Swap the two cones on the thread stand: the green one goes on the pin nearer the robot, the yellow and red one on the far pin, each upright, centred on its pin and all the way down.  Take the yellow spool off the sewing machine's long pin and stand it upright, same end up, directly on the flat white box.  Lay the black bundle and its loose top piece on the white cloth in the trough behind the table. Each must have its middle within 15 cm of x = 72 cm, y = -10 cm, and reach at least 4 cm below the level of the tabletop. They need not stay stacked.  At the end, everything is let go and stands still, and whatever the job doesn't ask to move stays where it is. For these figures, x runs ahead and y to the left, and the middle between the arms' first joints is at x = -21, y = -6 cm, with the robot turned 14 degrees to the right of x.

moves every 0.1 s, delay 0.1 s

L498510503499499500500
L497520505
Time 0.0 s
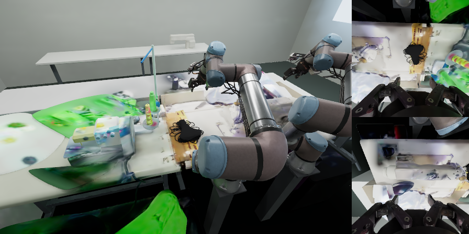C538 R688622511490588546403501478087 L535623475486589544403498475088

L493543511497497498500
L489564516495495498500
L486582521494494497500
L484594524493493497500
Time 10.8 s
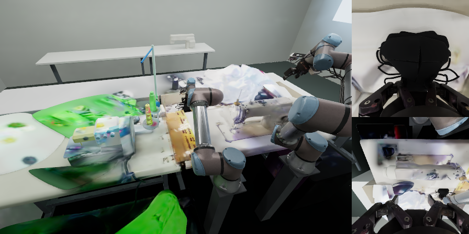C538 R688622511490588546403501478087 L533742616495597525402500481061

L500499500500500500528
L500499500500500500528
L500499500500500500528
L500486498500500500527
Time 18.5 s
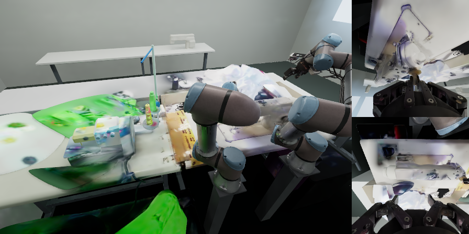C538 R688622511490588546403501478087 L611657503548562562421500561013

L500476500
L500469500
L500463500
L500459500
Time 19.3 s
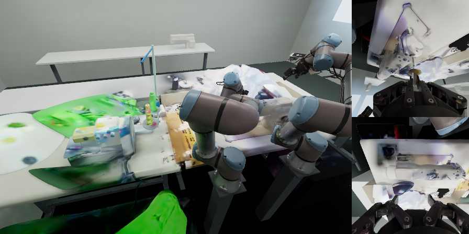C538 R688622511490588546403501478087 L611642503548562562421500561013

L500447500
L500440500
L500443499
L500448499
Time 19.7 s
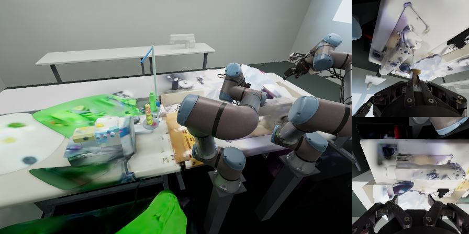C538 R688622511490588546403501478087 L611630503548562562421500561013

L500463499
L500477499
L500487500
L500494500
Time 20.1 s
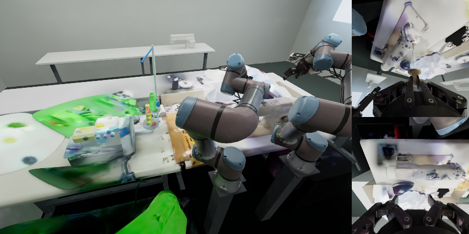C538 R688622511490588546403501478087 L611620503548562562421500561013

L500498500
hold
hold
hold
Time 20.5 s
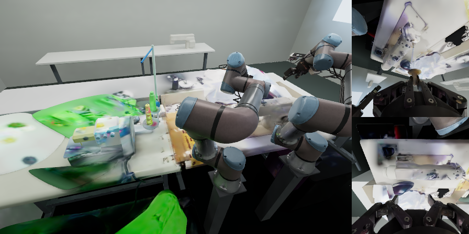C538 R688622511490588546403501478087 L611619503548562562421500561013

L489500506500495500490
L478501513500491500490
L453501527500481500490
L432502539500473500490
L414503549500465500490
L402503555500461500490
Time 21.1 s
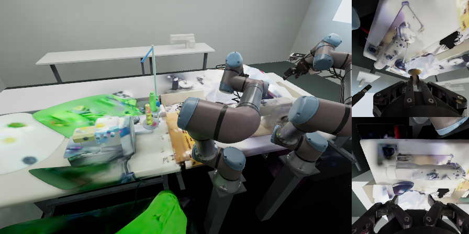C538 R688622511490588546403501478087 L602619508540562568414500550013

L396504557500458500490
L392504559500457500490
L391508559500457500490
L391510560501456500490
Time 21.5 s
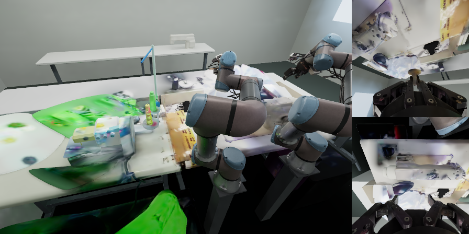C538 R688622511490588546403501478087 L578620522515562577402500519013

L394516559501455500490
L396520559501454500490
L400525557500452500490
L404529556500450500490
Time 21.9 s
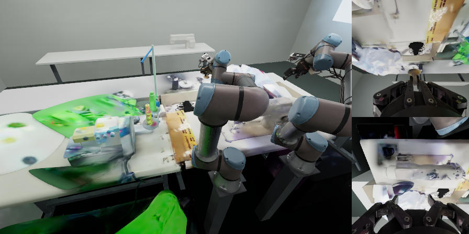C538 R688622511490588546403501478087 L553623537486562577402500482013

L407534555500449500490
L410538554500448501490
L412542553500448501490
L414545553500448501490
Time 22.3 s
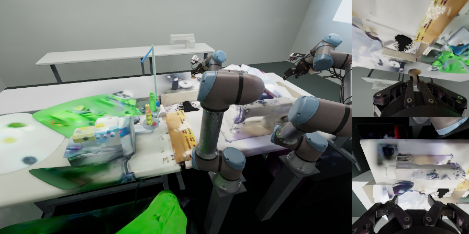C538 R688622511490588546403501478087 L530630550456562565418500443013

L415548549500448501490
L416550545500448501490
L418553536500448501490
L419556529500448501490
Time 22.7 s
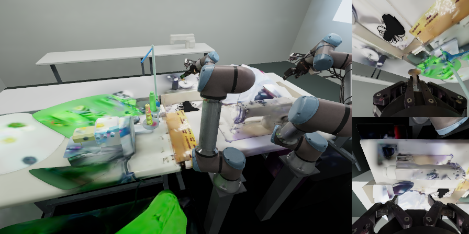C538 R688622511490588546403501478087 L510641563433562539450500414013

L417564518500448501490
L415571509500449501490
L415578495500449501490
L416583484500450501490
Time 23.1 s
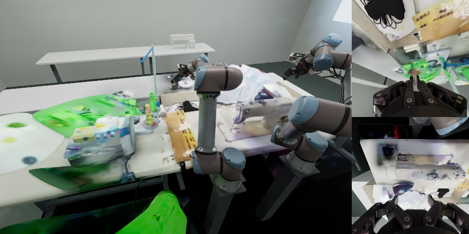C538 R688622511490588546403501478087 L491655568422562507491500400013

L418586473500451501490
L420588466500451501490
L423585459499454501490
L425582454499456501490
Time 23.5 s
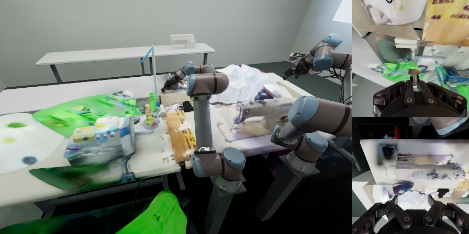C538 R688622511490588546403501478087 L471675564426562476531500405013

L429573447499464500490
L432565442500471500490
L435558438500478500490
L437553436500482500490
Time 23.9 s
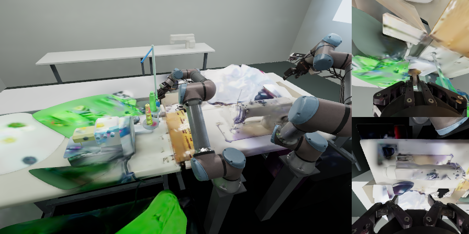C538 R688622511490588546403501478087 L453693552437562453559500419013

L444548441500486500490
L451545446500489500490
L461541456500493500490
L468539464500496500490
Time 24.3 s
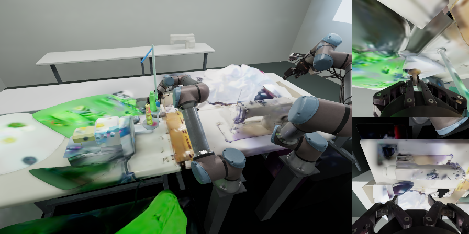C538 R688622511490588546403501478087 L440704539443562446569500428013

L478535475
L485531483
L492522490
L496516494
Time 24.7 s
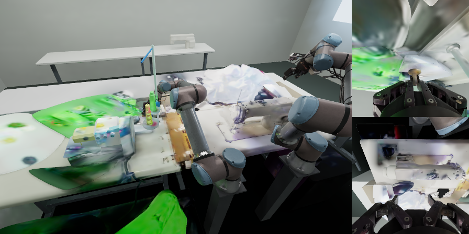C538 R688622511490588546403501478087 L434711532444562445571501429013

L498511496
L499507497
L499505497
L499504498
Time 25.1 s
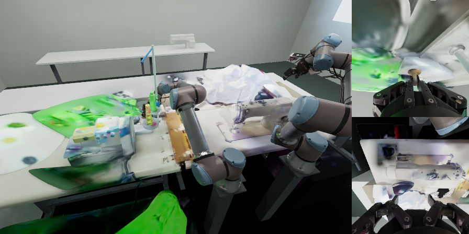C538 R688622511490588546403501478087 L433714531444562445571501429013

L499503498
L500501499
hold
hold
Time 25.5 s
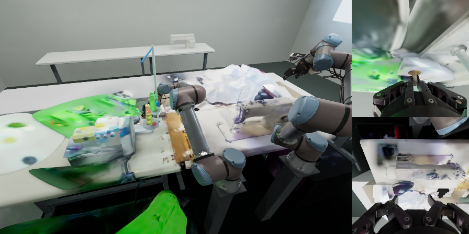C538 R688622511490588546403501478087 L433715531444562445571500429013

hold
hold
L500499501500500500521
L500499501500500500521
L507491508500500500521
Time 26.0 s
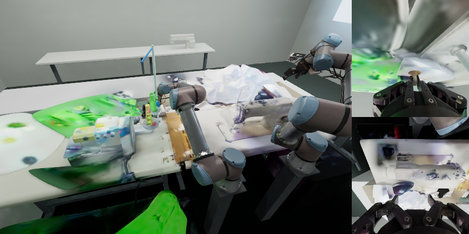C538 R688622511490588546403501478087 L433715530445562444571500429013

L514483515500500500521
L522475523500500500517
L529469530
L539459539500506500500
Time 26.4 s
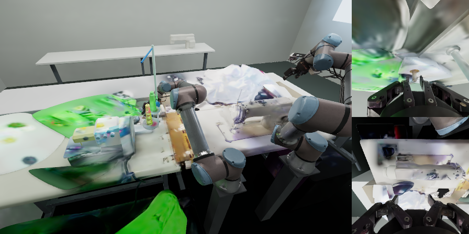C538 R688622511490588546403501478087 L435711533445562444571500429034

L547450547500511500500
L556440555500516500500
L562430561500520500500
L568423556500523500500
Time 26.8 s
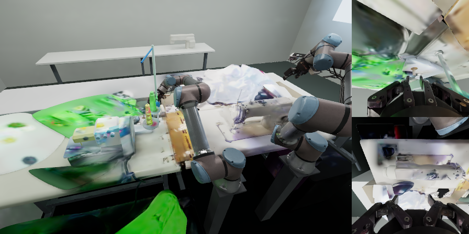C538 R688622511490588546403501478087 L446701544441562448566500425034

L572420549500526500500
L575418531500533501506
L577419515500540501506
L578419496500545501511
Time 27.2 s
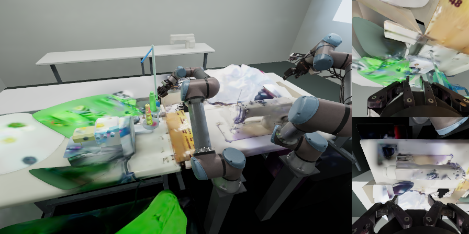C538 R688622511490588546403501478087 L462682556431562462548500412034

L578420481500549502511
L571425464500551502513
L564430451500551502511
L550438431501547506512
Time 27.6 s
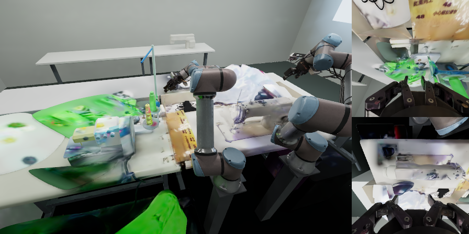C538 R688622511490588546403501478087 L480663553422561492510500401043

L538444416503542511510
L520455402505535514510
L506464392506530517507
L494473386507526518508
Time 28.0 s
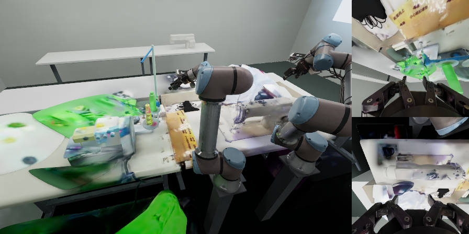C538 R688622511490588546403501478087 L490649536420556522474501403053

L487479383507523518506
L477486393506521516507
L468490404506519515505
L459496427504513511500
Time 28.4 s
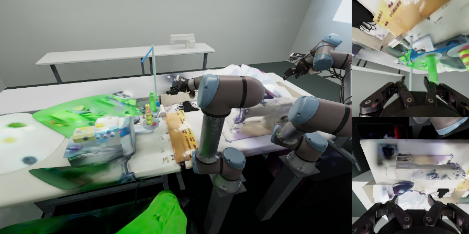C538 R688622511490588546403501478087 L487644509420543542455501411060

L452500446503509508500
L453502466502505505500
L455504480501502503500
L467504489
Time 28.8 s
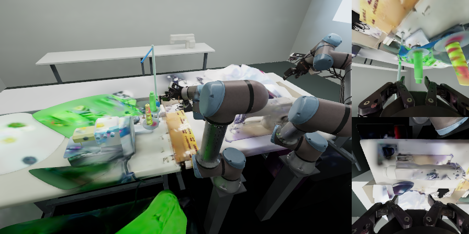C538 R688622511490588546403501478087 L477643495421536550447500415063

L478503495
L488501498
L494500499
L497500500
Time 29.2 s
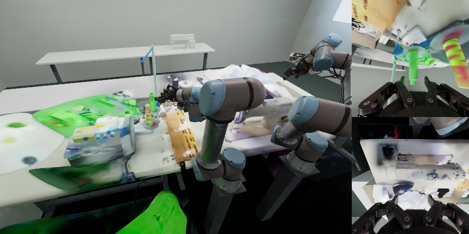C538 R688622511490588546403501478087 L471644493421535550446500416063

hold
hold
hold
hold
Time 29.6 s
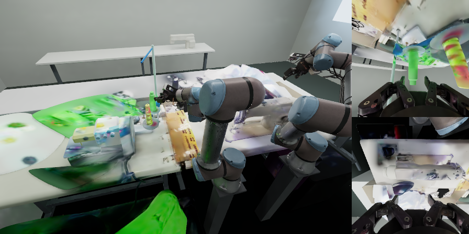C538 R688622511490588546403501478087 L470644493421535550446500416063

hold
L493503505
L485507510
L476511516
L469514520
L468514521500500500492
L469514520500500500492
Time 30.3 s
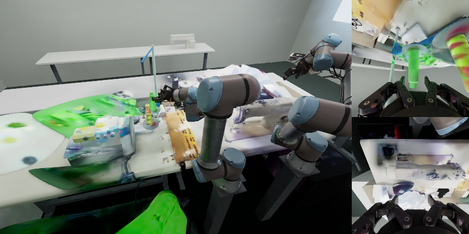C538 R688622511490588546403501478087 L465646497421535550446500416063

L472513518500500500490
L475511516
L482508511500500500460
L488505507500500500460
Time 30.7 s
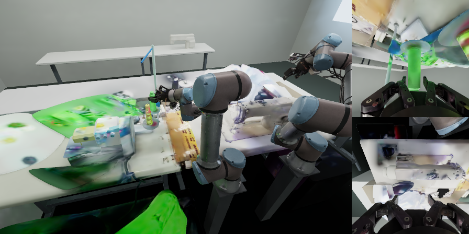C538 R688622511490588546403501478087 L458649501421535550446500416054

L494503504500500500460
L497502502500500500460
L499501501500500500460
L500501500500500500463
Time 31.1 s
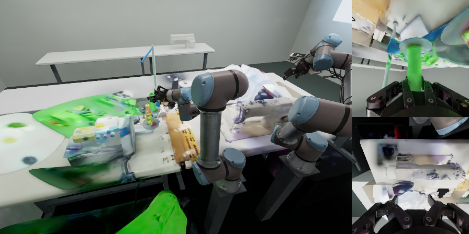C538 R688622511490588546403501478087 L456650502421535550446500416037

L500501500500500500463
L500501500500500500463
hold
hold
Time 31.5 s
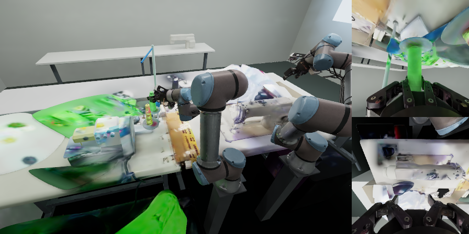C538 R688622511490588546403501478087 L456650503421534550446500416037

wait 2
L501489499
L501476499
L501456499
L501437499
L501428499
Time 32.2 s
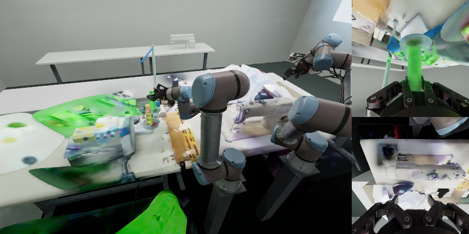C538 R688622511490588546403501478087 L456646503421535550446500416037

L501424499
L501434498
L501445498
L515463502500502500490
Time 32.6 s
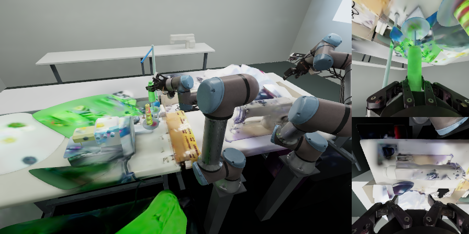C538 R688622511490588546403501478087 L456629503421535550446500416037

L529478506500504500490
L556493515500508500490
L578504522501511500490
L587529526500512500490
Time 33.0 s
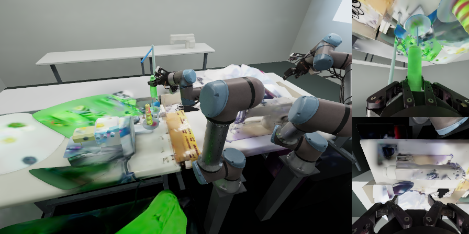C538 R688622511490588546403501478087 L462623505422535553444500417037

L588548528500513500490
L575571527500512500490
L562588525500512500490
L551602523500511500490
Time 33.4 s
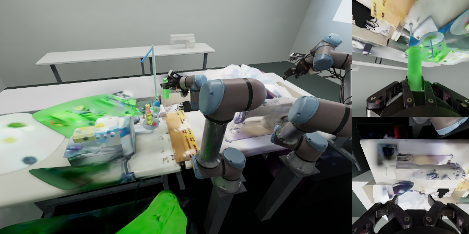C538 R688622511490588546403501478087 L481633512428535560436500424037

L543609521500510500490
L537613518500509500490
L533615516500508500490
L526612511500506500490
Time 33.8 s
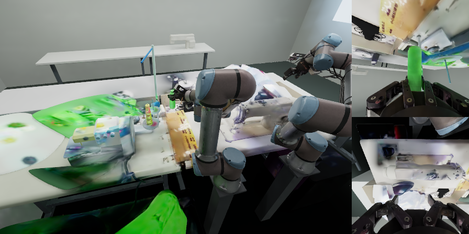C538 R688622511490588546403501478087 L492658518434535566429500429037

L520608508500504500490
L514592504
L510576501
L506558499
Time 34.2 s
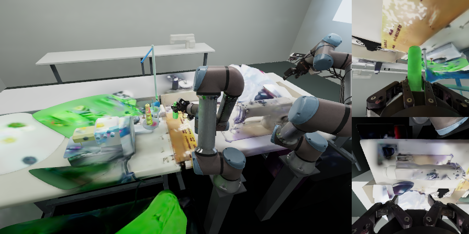C538 R688622511490588546403501478087 L497684520436535569427500432037

L504546499
L503530499
L502518500
L501509500
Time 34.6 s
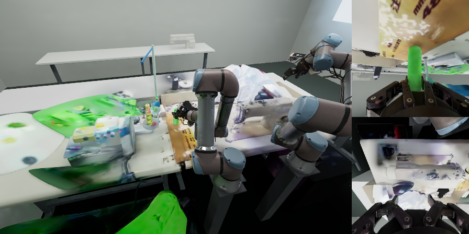C538 R688622511490588546403501478087 L498696520437535569426500432037

L501504500
hold
hold
hold
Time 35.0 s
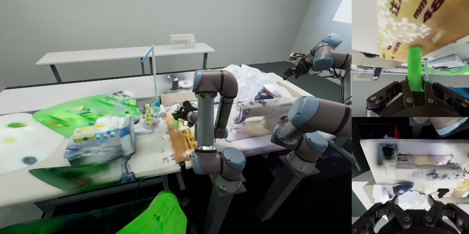C538 R688622511490588546403501478087 L498698520437535569426500432037

hold
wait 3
L500499499500500500525
L500499499500500500525
L508496491500500500525
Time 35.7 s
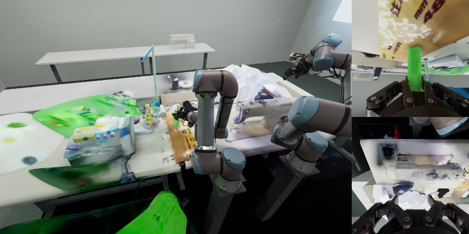C538 R688622511490588546403501478087 L498698520437535569426500432037

L517492482500500500525
L526485469500500500525
L532478458500501500510
L523462448499503499500
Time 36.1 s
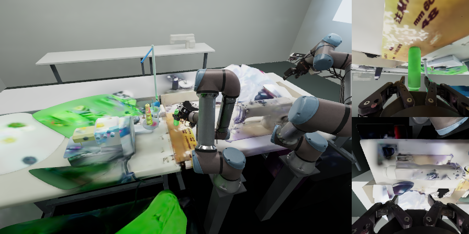C538 R688622511490588546403501478087 L502696516437535569426500432062

L513447441499505499500
L498434436499507499500
L488425433499509499500
L476423429498509499500
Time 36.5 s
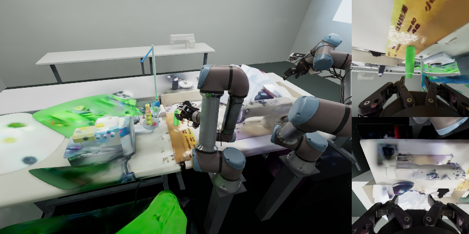C538 R688622511490588546403501478087 L506684503439536571424500435062

L469424427498510499500
L460429424499508500500
L454434422500507500500
L447440420501506501500
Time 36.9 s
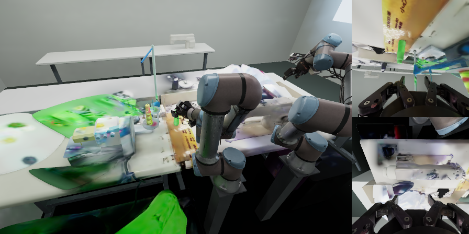C538 R688622511490588546403501478087 L498666487445537575419500441062

L442444420502505501500
L439451426502504502500
L439457432502504502500
L440467445502503502500
